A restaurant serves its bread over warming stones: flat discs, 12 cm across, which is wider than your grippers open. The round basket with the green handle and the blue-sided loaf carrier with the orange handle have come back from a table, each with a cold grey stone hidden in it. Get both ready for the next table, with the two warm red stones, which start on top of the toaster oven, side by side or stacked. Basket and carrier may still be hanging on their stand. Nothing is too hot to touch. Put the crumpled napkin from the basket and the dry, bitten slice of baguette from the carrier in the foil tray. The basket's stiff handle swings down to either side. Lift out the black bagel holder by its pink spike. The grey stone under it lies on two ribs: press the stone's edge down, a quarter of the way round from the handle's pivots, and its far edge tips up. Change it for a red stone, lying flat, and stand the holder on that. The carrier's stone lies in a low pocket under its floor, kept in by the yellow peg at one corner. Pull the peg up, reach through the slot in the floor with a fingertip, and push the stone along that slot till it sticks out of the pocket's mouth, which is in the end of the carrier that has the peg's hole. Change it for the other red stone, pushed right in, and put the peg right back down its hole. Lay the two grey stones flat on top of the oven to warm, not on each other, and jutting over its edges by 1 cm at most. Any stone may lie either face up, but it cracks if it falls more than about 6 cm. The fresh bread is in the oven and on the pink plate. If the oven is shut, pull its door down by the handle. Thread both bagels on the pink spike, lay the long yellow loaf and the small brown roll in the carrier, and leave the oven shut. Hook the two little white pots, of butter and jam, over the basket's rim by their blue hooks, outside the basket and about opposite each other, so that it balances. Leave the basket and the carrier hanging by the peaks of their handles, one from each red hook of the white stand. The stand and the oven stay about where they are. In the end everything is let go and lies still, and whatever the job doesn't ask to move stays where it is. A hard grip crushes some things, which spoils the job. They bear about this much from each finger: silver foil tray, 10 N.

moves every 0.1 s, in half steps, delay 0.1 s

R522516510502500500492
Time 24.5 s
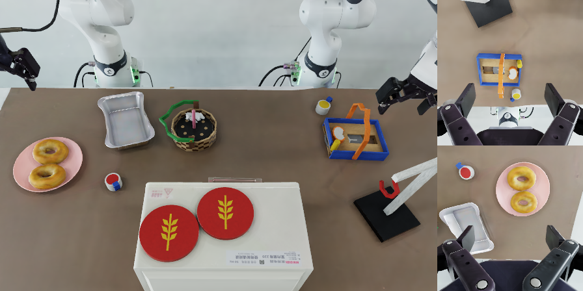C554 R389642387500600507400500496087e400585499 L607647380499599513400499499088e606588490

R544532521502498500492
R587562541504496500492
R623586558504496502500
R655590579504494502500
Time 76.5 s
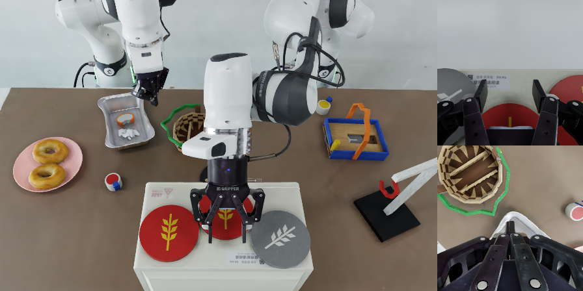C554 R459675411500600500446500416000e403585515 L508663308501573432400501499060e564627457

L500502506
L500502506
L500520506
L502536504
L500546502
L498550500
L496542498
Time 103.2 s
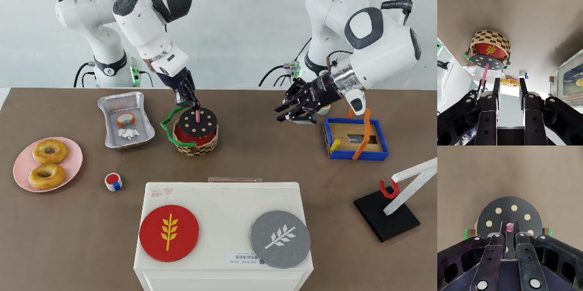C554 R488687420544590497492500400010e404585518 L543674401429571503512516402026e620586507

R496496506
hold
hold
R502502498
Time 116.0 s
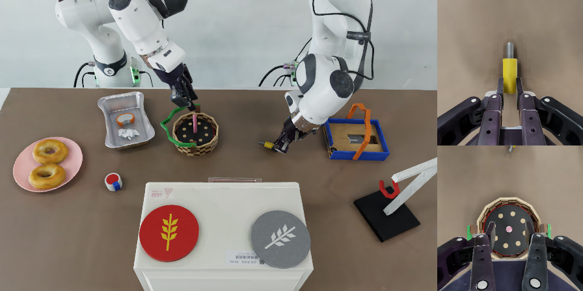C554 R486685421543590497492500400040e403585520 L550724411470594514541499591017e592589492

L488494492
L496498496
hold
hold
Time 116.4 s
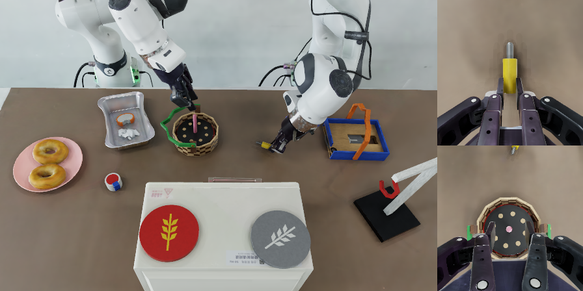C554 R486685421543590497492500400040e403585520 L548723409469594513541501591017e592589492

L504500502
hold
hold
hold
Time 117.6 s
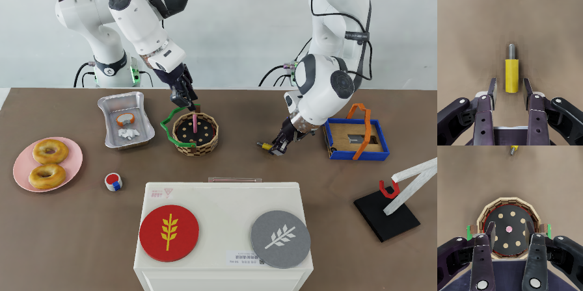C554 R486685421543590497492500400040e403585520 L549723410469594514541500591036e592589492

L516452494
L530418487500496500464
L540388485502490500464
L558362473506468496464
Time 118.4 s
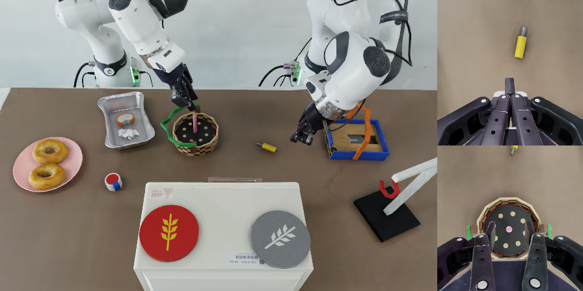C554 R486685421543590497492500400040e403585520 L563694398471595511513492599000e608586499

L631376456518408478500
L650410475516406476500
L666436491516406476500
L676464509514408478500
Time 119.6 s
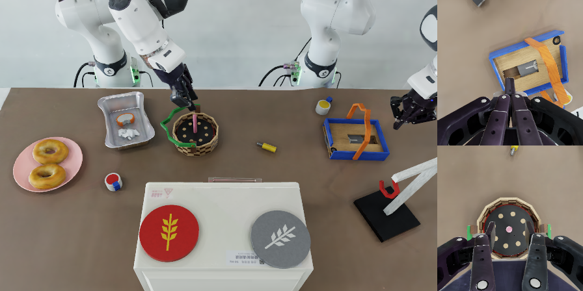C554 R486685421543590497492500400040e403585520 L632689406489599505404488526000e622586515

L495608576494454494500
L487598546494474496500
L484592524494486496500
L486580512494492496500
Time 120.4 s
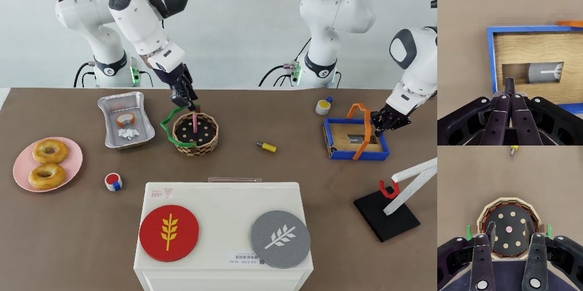C554 R486685421543590497492500400040e403585520 L633714418492600502400492502000e621586517

L488512494
L488510494
L488508494
L488510496
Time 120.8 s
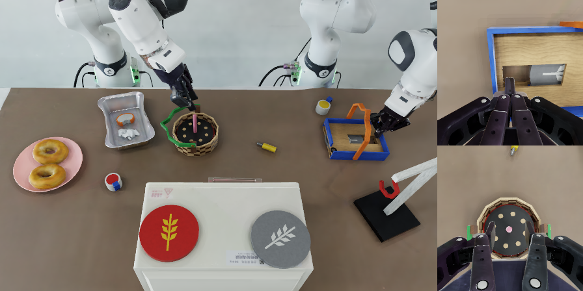C554 R486685421543590497492500400040e403585520 L632715417492600502400492502000e621586516

L492508498
L496506500
hold
hold
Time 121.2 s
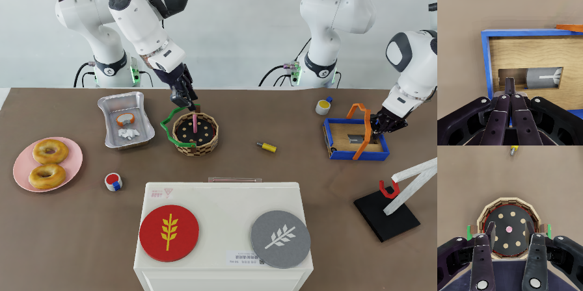C554 R486685421543590497492500400040e403585520 L631716417492600501400492501000e621586515

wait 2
L494504500
L488508502
L484514502
L482520502
L488526502
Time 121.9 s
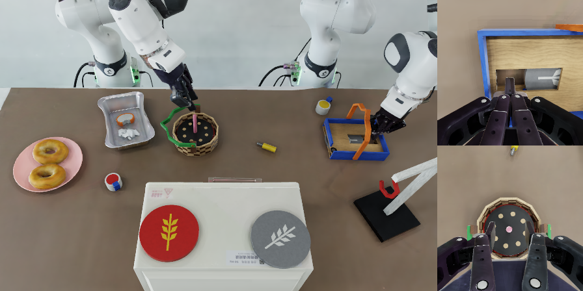C554 R486685421543590497492500400040e403585520 L629717417492600501400492501000e621586514

L492532500
L498534500
L500532500
L502522500
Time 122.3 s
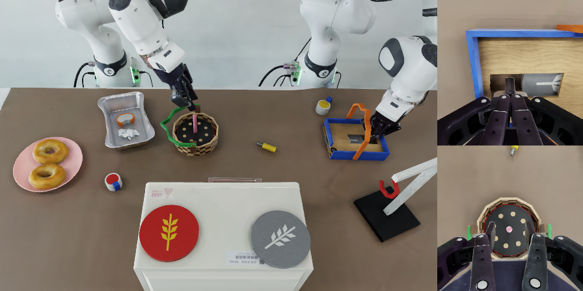C554 R486685421543590497492500400040e403585520 L628721417492600501400492499000e620586512

L502512500
L502504500
hold
L494496500498504506500
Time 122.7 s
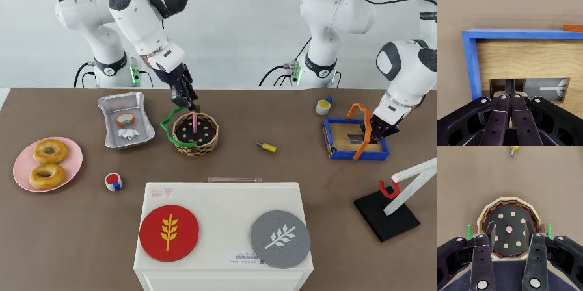C554 R486685421543590497492500400040e403585520 L628724418492600501400492499000e618586509

L488494500498502510500
L482494500498502514500
L476494500500502518500
L474492500500502520500
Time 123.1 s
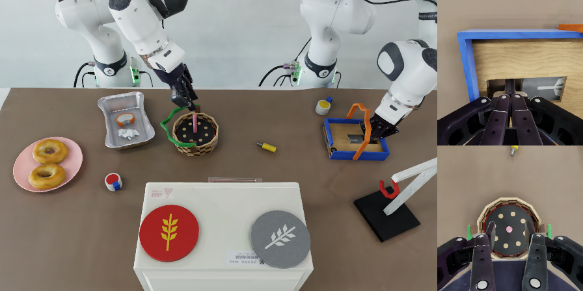C554 R486685421543590497492500400040e403585520 L627724417487599500401487500000e619586509

L472492502502500520500
L470490501502500520500
L468492503504502520500
L464492503504502522500
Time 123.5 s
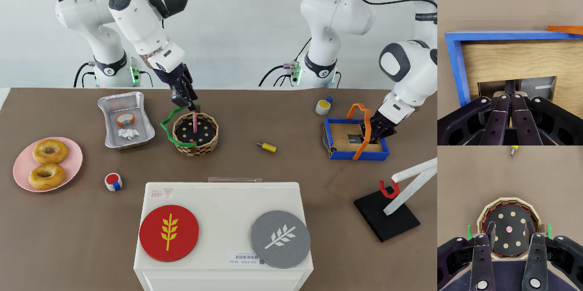C554 R486685421543590497492500400040e403585520 L624724417477597499403477500000e620586508

L462492503504504522500
L462492503504504518500
L462492501504502512500
L462494501504502508500
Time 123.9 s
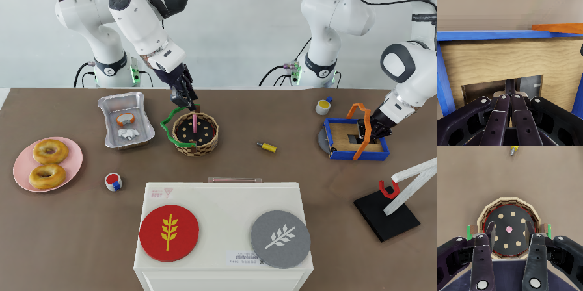C554 R486685421543590497492500400040e403585520 L619724417469595499405469500000e621586508

L462494501504502506500
L470494503504502504500
L480494504
L484494506
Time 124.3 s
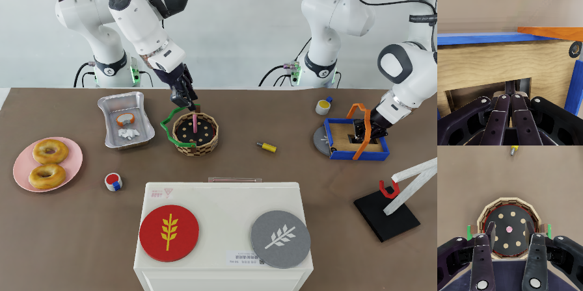C554 R486685421543590497492500400040e403585520 L616724417467595499405467501000e620586507

L486494506
L486494506
L486494506
L490494504
L494494502
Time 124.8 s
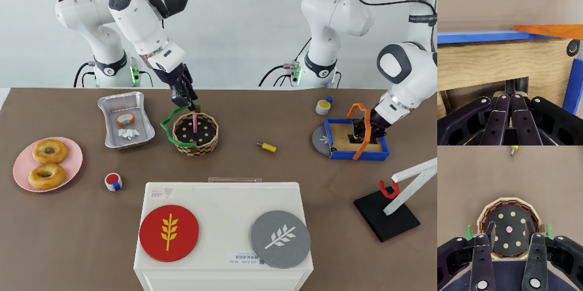C554 R486685421543590497492500400040e403585520 L615724418467594500406467501000e620586507

L498494500
L500494498
L502494498
L502494498
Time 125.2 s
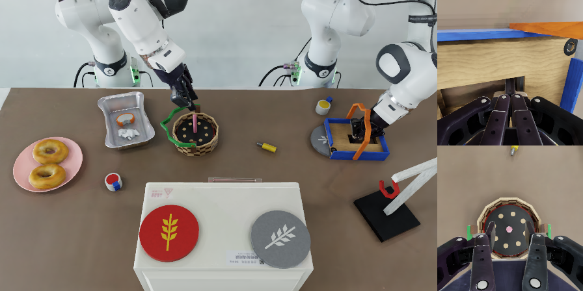C554 R486685421543590497492500400040e403585520 L614723418467594501406467501000e620586507

L504496498
L502496500
hold
hold
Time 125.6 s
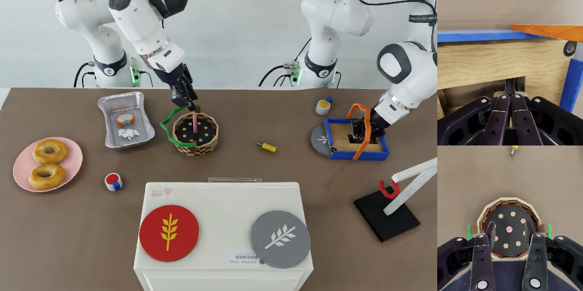C554 R486685421543590497492500400040e403585520 L615723418467594501406467500000e620586507

hold
hold
L522488500
L544480501
L566460499
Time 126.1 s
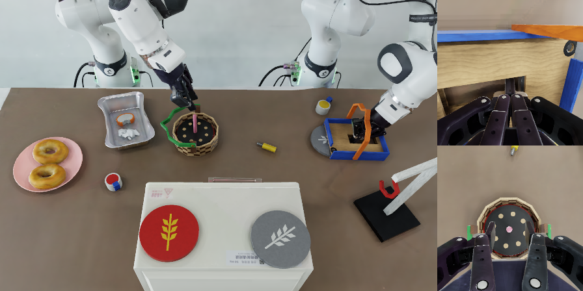C554 R486685421543590497492500400040e403585520 L616722417466594501406466499000e620586508

L580446501
L580422501
L576404503
L566390503498504498540
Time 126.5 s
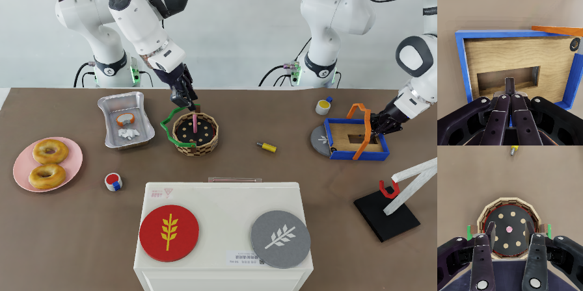C554 R486685421543590497492500400040e403585520 L628713417466594501406466499000e623586514

L556382503498502496540
L528366502498502486540
L506352502500502476532
L484350502501502470520
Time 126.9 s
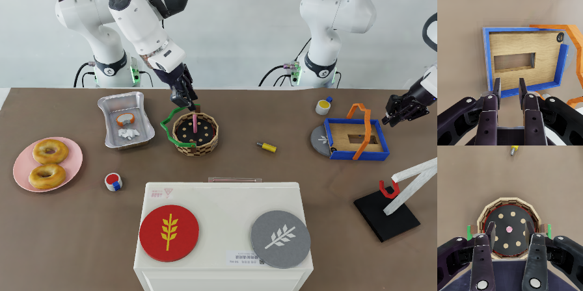C554 R486685421543590497492500400040e403585520 L634695417467595500405467500032e625587524

L476356502501502468507
L460392501501502468500
L446428501501502468500
L428486501501502468500
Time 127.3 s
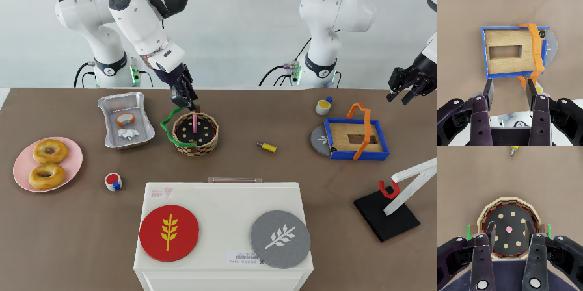C554 R486685421543590497492500400040e403585520 L627671417483598499402483500045e624589535

L416530501503502468500
L430558501502502474500
L446570499500502480500
L474560496500502486500
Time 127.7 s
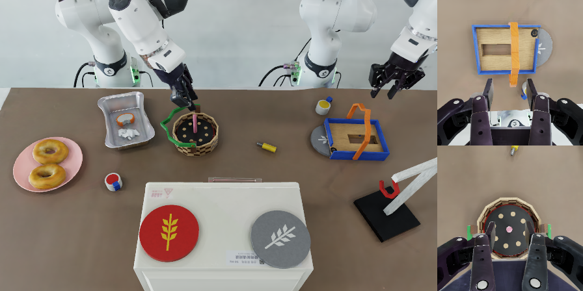C554 R486685421543590497492500400040e403585520 L615672418495600501400495500045e621589537

L492544494500502492500
L500532492500502494500
L502526488498502494500
L502524488498502494500
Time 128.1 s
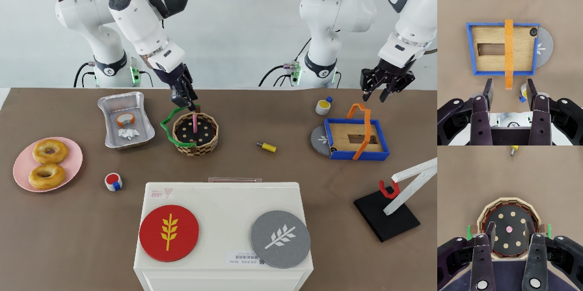C554 R486685421543590497492500400040e403585520 L614675419496600501400496500045e620589537

L502524488498502494500
L500522492
L498516494
L496510494
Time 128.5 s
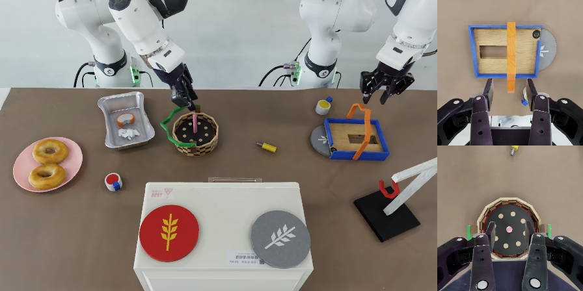C554 R486685421543590497492500400040e403585520 L614677418498600500400498500045e620589537

L498504494
L500500496
hold
L502496498
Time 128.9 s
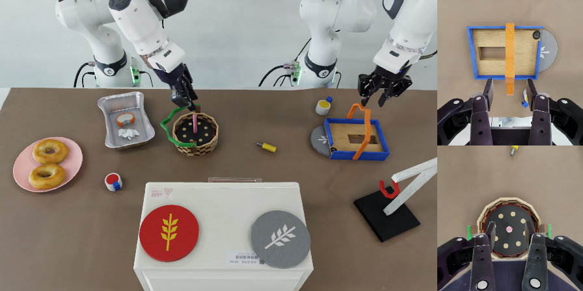C554 R486685421543590497492500400040e403585520 L614678418499600500400499501045e620588536

L502494498
L500494498
L500494498
L500496498
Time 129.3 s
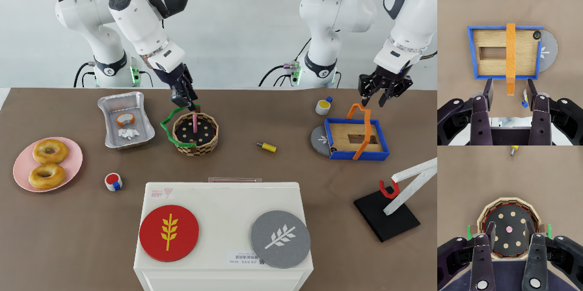C554 R486685421543590497492500400040e403585520 L614678417499600500400499500045e621588535

hold
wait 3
L500516502
L500534502
L498554502
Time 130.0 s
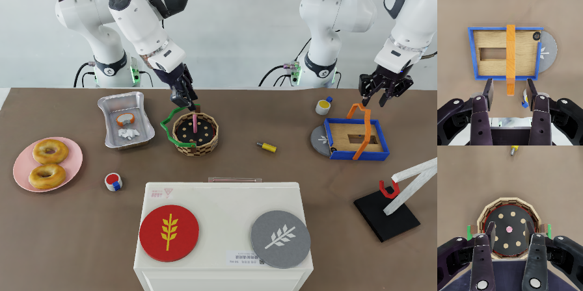C554 R486685421543590497492500400040e403585520 L614678417499600500400499500045e620588535

L498570502
L498572504
L498566504
L498544504
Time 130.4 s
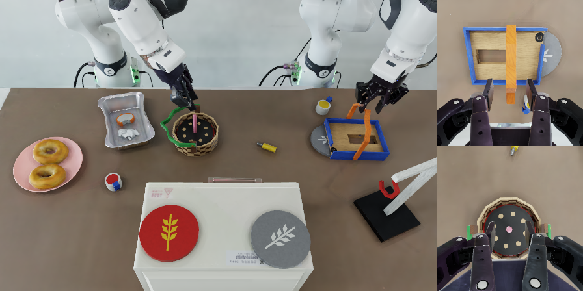C554 R486685421543590497492500400040e403585520 L614687417499600501400499500045e620588532

L500528504
L500514504
L500510504
L500510504498502500460
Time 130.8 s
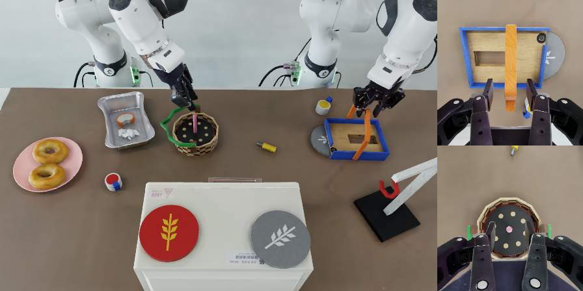C554 R486685421543590497492500400040e403585520 L614689417499600501400499500045e619587531

L500510504498502500460
R518498496510506494492 L500508506500502500460
R538496495520512488492 L500504506500502502471
R578490485540524479492 L502502504500502502486
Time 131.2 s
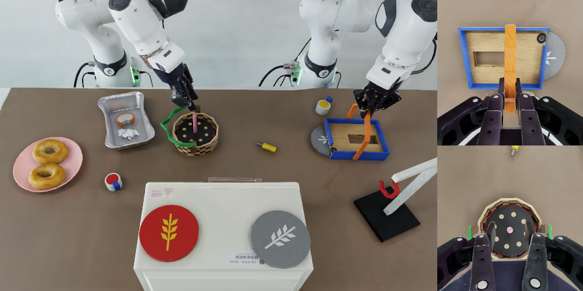C554 R487685421545589499491503401032e403585517 L614690417499600501400499500015e619587531

R610488476559534471500 L500502504500502502485
R635488468571540465500 L500480504500502502485
R647490460579542461500 L500458504
R651492457581542461500 L498426504500500502490
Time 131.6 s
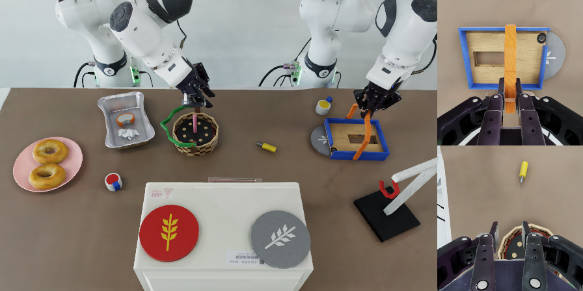C554 R501681420559580513478532408032e407585508 L614690417499600501400499500015e620587531

R653490457581544461500 L496396504
R653488459581544461500 L482366500498494506490
R653484461581544461500 L468350499496488510490
R651482463581542461500 L448346499496480514490
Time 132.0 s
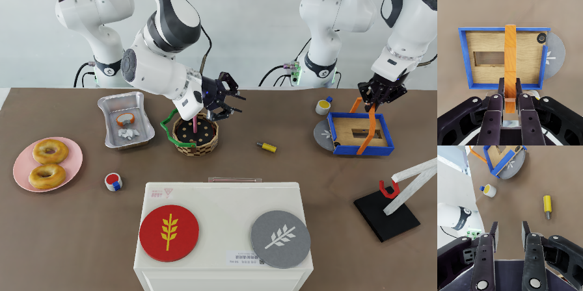C554 R526679414581552527471575441032e416590487 L614679417499600501400499500015e620588534

R649482465581542461500 L436346501498476518490
R635484468573538465500 L432354501498474518490
R620488472567534469500 L434362501500474518490
R592490478550526479500 L442384501500478516490
